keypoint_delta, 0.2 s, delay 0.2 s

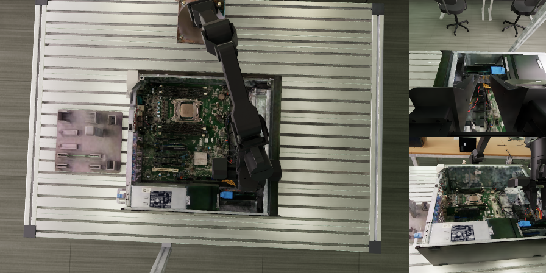R 112 1194 -83, -3 74 -67, -100 -1 3, 30. Camera 1399, 0 100 5, 100 0 0

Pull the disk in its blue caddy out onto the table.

R510497495502495493502496493
